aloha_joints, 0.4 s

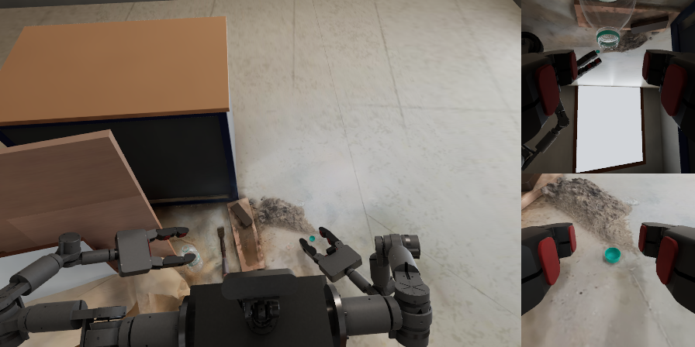R joints -49 72 86 63 -38 -87 0, 466 -301 55, 78 37 -50, 43 -90 0, 106. L joints -100 -7 143 -96 -158 48 -60, 382 299 301, 24 -83 -51, 97 25 5, 106. Camera -98 4 1619, 53 -3 -85, -7 -100 -1
[-1.750, -0.126, 2.495, -1.673, -2.766, 0.834, -1.050, 1.00, -0.855, 1.249, 1.497, 1.107, -0.664, -1.517, 0.007, 1.00]

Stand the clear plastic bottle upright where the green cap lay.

[-1.750, -0.126, 2.495, -1.673, -2.766, 0.834, -1.050, 1.00, -0.854, 1.247, 1.506, 1.120, -0.652, -1.522, 0.002, 1.00]
